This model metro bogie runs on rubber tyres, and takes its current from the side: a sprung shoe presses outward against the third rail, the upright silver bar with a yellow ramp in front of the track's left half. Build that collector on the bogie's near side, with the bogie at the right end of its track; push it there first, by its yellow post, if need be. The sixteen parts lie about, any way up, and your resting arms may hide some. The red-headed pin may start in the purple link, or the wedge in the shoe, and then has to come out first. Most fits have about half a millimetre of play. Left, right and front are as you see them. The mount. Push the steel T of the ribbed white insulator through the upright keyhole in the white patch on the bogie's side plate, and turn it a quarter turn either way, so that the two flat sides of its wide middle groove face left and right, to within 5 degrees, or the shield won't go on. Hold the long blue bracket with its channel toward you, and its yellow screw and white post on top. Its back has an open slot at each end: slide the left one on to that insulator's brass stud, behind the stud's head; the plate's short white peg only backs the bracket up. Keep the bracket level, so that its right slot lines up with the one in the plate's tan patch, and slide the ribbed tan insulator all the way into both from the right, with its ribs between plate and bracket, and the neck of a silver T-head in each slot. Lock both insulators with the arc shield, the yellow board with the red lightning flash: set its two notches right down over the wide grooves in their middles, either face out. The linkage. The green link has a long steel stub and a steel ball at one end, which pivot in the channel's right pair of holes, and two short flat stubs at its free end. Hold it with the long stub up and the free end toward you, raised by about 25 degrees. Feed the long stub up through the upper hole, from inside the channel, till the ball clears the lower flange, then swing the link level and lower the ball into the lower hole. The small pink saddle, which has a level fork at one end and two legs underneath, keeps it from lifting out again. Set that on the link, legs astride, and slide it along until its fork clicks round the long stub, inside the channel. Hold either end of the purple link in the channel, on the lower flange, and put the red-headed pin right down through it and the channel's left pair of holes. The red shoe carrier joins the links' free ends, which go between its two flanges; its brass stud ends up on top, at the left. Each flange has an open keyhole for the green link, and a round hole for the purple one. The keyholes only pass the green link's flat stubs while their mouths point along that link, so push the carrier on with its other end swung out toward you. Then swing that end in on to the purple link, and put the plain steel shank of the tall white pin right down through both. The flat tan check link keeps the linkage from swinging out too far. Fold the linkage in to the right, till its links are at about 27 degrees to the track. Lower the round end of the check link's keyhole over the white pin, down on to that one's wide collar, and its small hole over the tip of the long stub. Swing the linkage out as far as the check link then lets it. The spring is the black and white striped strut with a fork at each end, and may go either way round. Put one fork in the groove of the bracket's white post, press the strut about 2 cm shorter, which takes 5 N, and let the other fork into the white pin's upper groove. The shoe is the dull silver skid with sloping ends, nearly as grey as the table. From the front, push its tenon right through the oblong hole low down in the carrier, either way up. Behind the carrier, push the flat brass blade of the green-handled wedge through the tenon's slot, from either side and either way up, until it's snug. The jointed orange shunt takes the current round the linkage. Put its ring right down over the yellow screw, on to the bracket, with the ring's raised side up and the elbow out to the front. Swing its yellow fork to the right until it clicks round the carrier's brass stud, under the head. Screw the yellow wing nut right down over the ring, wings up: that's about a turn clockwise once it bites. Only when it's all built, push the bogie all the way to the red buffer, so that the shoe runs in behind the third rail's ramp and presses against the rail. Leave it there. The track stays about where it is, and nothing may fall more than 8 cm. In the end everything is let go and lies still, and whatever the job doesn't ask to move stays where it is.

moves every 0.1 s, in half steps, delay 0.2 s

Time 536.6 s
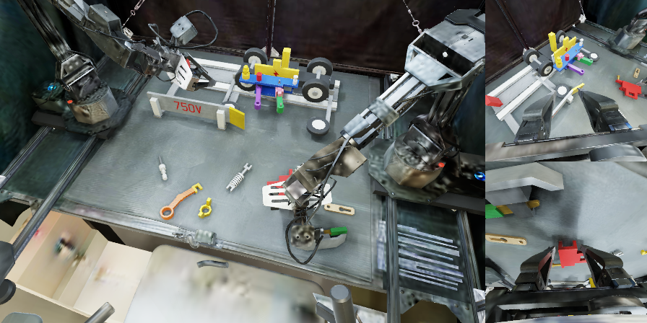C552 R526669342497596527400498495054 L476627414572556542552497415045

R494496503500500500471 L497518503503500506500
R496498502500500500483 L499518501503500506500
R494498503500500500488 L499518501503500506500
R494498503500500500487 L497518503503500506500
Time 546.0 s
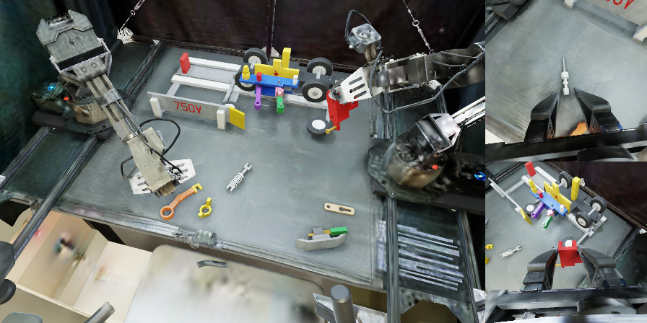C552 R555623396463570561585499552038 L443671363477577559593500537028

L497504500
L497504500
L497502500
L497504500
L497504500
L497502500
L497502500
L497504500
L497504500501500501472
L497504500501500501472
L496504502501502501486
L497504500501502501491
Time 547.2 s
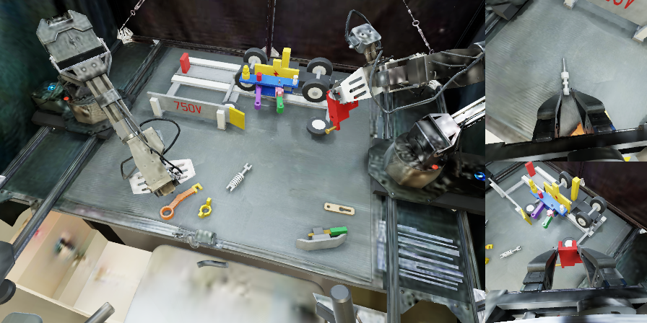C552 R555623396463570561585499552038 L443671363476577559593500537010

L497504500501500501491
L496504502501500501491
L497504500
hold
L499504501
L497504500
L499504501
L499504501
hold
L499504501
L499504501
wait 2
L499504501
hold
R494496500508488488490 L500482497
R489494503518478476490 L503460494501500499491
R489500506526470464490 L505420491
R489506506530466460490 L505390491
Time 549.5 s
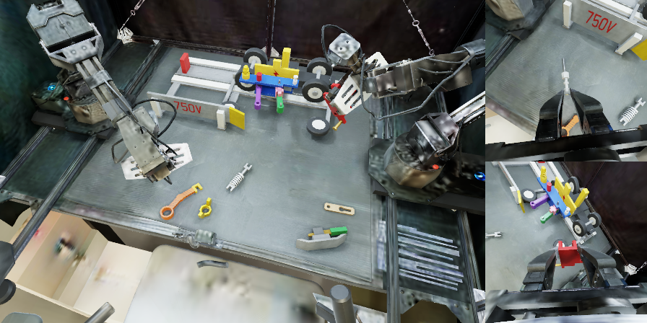C552 R552624397469567567561460568038 L445652365481578560595499531010

R493508504529468455490 L592470609498554479491
R492506506529468455490 L589470610502558480491
R492504506530468454490 L577468601508562483491
R493504504529468453490 L572466596512564484491
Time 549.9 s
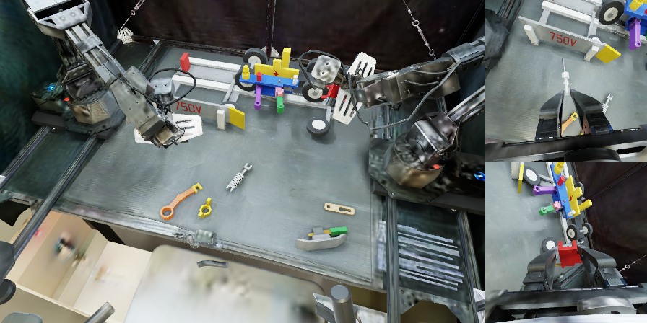C552 R550626398473563573530434568038 L459645383508580560599489500010

R490504502529468453490 L560466588515564487491
R490504502527470454490 L552466582518562490491
R489502503527470454490 L541468573522562494491
R489500503529470453490 L536470567525562494491
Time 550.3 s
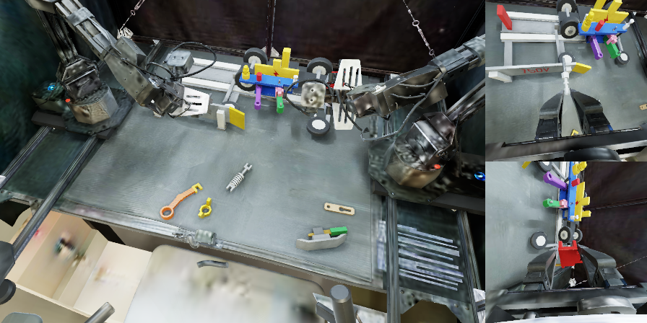C552 R548627398476557578494419558038 L470639398537573557591484462010

R489500500529470453490 L527476556528560496491
R487498499529470453490 L520478552530560498491
R487500499529472453490 L512482542531558499491
R486500498527472451490 L507488537531554502491
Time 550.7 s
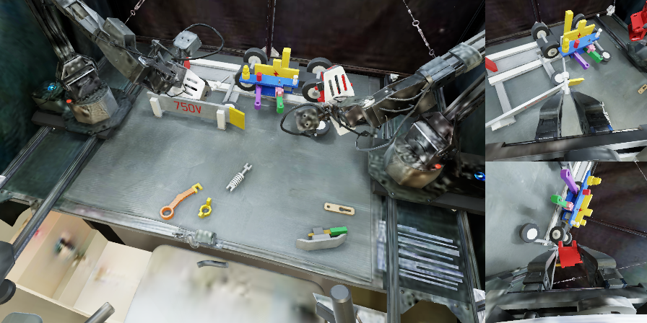C552 R545628399477551583458418539038 L475633409558564550570491430010

R486500498527472451490 L503490520520534500491
R487498496529472453490 L502488510508516497491
R486498495530474451490 L503496500504506498491
R487500493530474451490
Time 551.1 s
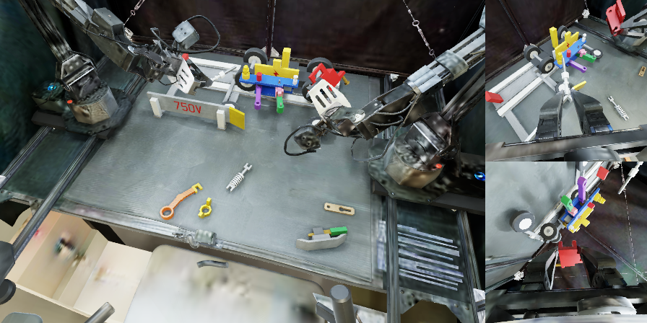C552 R542629398477544587429431516038 L475630414570558543553499415010

R486500492530474451490 L503506500
R486500492530474451490 L504506498
R486500492531476450490 L503508500
R484500490531476450490 L503508500
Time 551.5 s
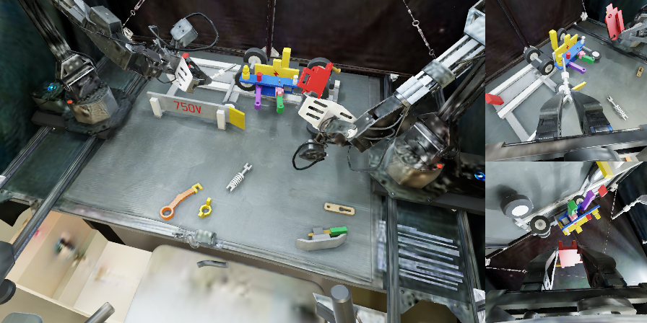C552 R538630396474536590410456492038 L475629414570557543553499415010

R486500489531478450490 L504506498
R486500486531478450490 L504508498
R486502486534478450490 L504506498
R484502485533478451490 L504506498
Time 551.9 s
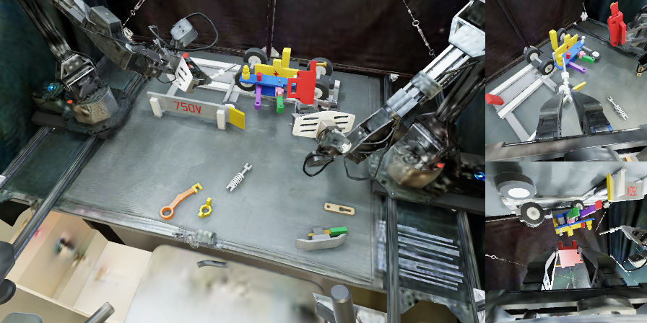C552 R535631394471528591404491472038 L475629414570557543553499415010

R484502485534478450490 L503508500
R485502483534480450490 L503508500
R485504481536480451490 L504508498
R485504481536480451490 L503506497
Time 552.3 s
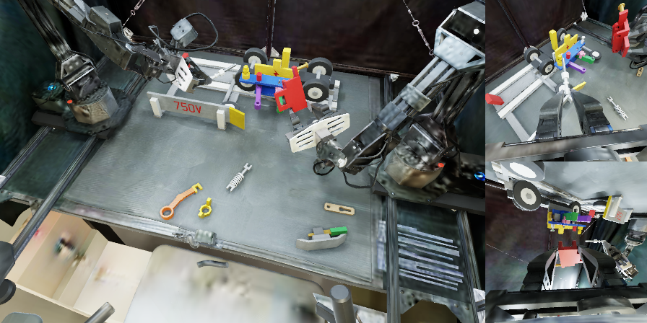C552 R530634391465519592414532460038 L475629414570557543553499415010

R485504481537482450490 L503506497
R487506479537482450490 L504506498
R488506478538482451490 L504506498
R488508478540482452490 L503506497
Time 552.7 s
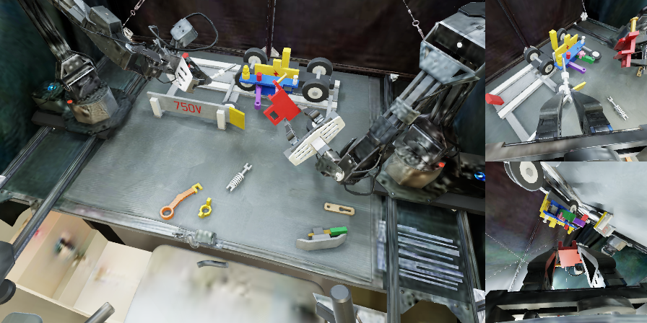C552 R527636388459513590432561461038 L475629414570557543553499415010

R490508476541482451490 L503508497
R490510476541484451490 L504506498
R491510475543484452490 L504506498
R491512475544484454490 L503506497
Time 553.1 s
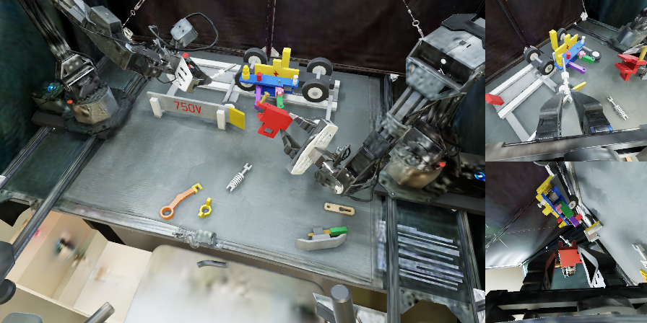C552 R523639383452506587459587471038 L475629414570557543553499415010

R497514480544486454490 L504506498
R503516489544486454490 L503506497
R512520528536492465490 L503508500
R526524569526496475490 L504506498
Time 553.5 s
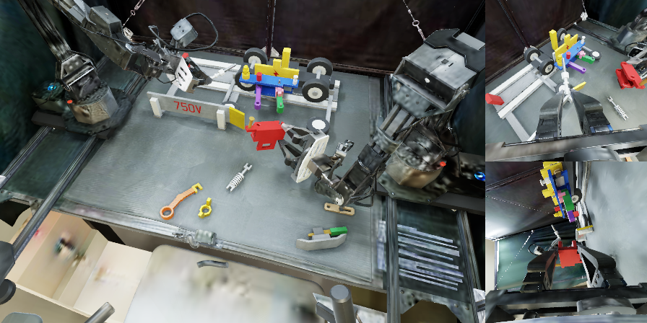C552 R520644379444500583489599492038 L475629414570557543553499415010

R535520588517502485490 L504506498
R539518587510504493490 L504506498
R528510549507500496490 L503508497
R517504519506500494490 L503506497
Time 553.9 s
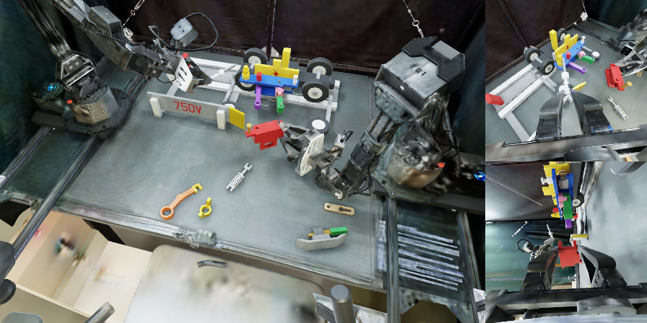C552 R523650391442498581498600501038 L475629414570557543553499415010

R513496504504500496490 L501508499
R514492502 L504506498
R516492504 L504506498
R516490507506502497490 L503508497
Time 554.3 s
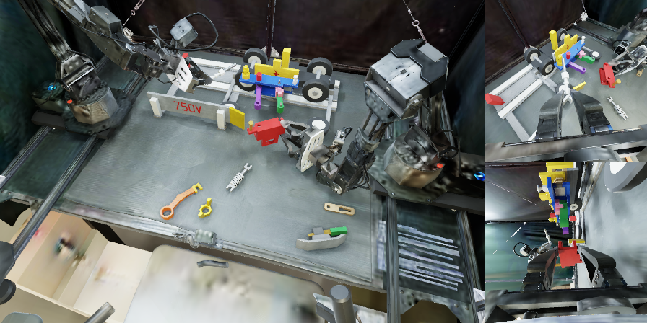C552 R523651392441498581499600502038 L475629414570557543553499415010

R514490505 L504506498
R516490507 L504506498
R516488507 L504506498
R514488505 L504506498
R514488505 L503506497
R514488505 L501506499
R514488505
R514488505 L501504499
R516488507 L501506499
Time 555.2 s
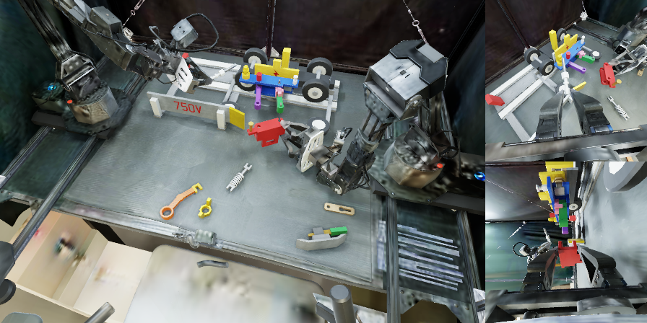C552 R523651392441498581499600502038 L475629414570557543552500415010

R514488505 L501504499
R513488504 L501504499
R514490505 L501504499
R513488504 L501504499
R513490504 L500504500
R513490504 L501504499
R513490504 L501504499
R511490503 L500506500
R511490503 L501504499
R510490504
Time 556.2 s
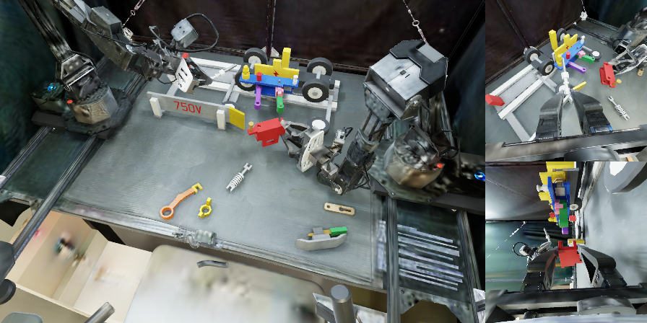C552 R524651392441498581500600503038 L475629414570557543552500415010

R509490503 L500504500
R507490504 L501504499
R507492504 L501504499
R507492504
R507492504
R507492504 L500504500
R507492504 L500504500
R509492503 L501504499
R507492504
R507492504
R506492503
R512484514
R516478524501502501490
R515480525
R512486528
